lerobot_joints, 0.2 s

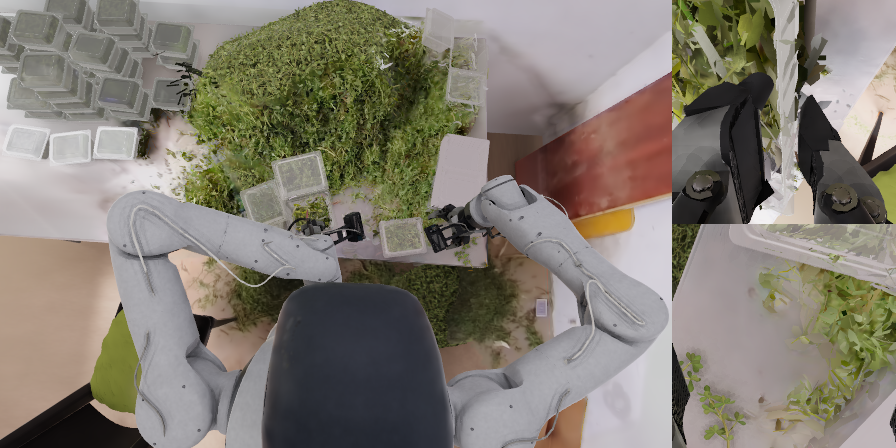R joints 20 -35 -42 -88 -77 -58 -16, 375 -269 105, -17 35 -92, 89 46 1, 95. L joints -21 -69 27 -123 17 34 -73, 336 84 187, 40 13 -91, -86 -27 -42, 10. Camera 181 9 1135, 19 2 -98, 7 -100 -1
{"right_j1.pos": 20.1, "right_j2.pos": -35.1, "right_j3.pos": -42.1, "right_j4.pos": -88.5, "right_j5.pos": -76.8, "right_j6.pos": -57.8, "right_j7.pos": -16.3, "right_grip.pos": 79, "left_j1.pos": -21.4, "left_j2.pos": -68.7, "left_j3.pos": 27.1, "left_j4.pos": -122.9, "left_j5.pos": 16.5, "left_j6.pos": 33.5, "left_j7.pos": -73.5, "left_grip.pos": 8}

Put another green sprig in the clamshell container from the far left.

{"right_j1.pos": 23.4, "right_j2.pos": -35.3, "right_j3.pos": -47.6, "right_j4.pos": -85.0, "right_j5.pos": -87.1, "right_j6.pos": -55.9, "right_j7.pos": -28.7, "right_grip.pos": 72, "left_j1.pos": -18.9, "left_j2.pos": -74.9, "left_j3.pos": 26.3, "left_j4.pos": -118.9, "left_j5.pos": 16.4, "left_j6.pos": 36.3, "left_j7.pos": -74.0, "left_grip.pos": 4}
